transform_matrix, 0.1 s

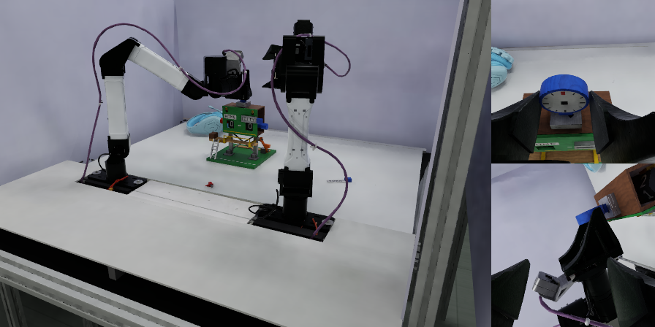R 342 -75 331, 61 69 -40, -40 -17 -90, 90. L 376 33 256, 100 -2 0, -2 -100 -1, 53. Camera -878 -591 513, 84 41 -36, 44 -90 0
right matrix: 0.686 -0.403 0.605 0.342 -0.706 -0.170 0.687 -0.075 -0.174 -0.899 -0.401 0.331; gripper: 0.090
left matrix: 0.004 -0.017 1.000 0.376 -0.010 -1.000 -0.017 0.033 1.000 -0.010 -0.004 0.256; gripper: 0.053

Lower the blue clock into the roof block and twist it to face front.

right matrix: 0.685 -0.403 0.607 0.342 -0.708 -0.170 0.686 -0.075 -0.174 -0.899 -0.402 0.331
left matrix: 0.009 -0.017 1.000 0.376 -0.018 -1.000 -0.017 0.033 1.000 -0.018 -0.009 0.254; gripper: 0.082
